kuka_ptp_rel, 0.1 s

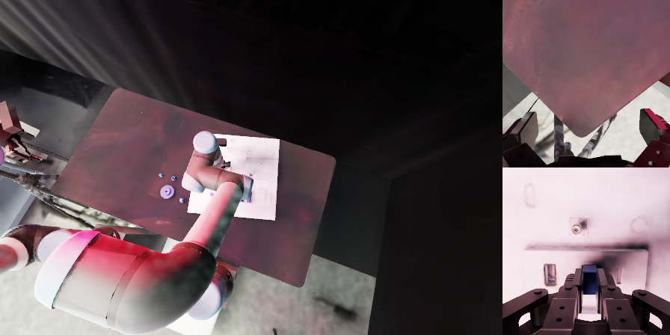R joints -179 -78 125 -137 -90 -11, 452 -108 43, 0 0 -100, 21 -98 0, 11. L joints -169 -117 116 -90 -90 53, 271 440 298, 0 0 -100, -67 -75 0, 85. Camera 216 -334 976, 29 9 -95, 30 -96 0

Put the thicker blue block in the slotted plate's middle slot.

R: PTP_REL {A1 0.00, A2 0.04, A3 0.01, A4 -0.06, A5 0.00, A6 0.00}
R: GRIP(0.3)
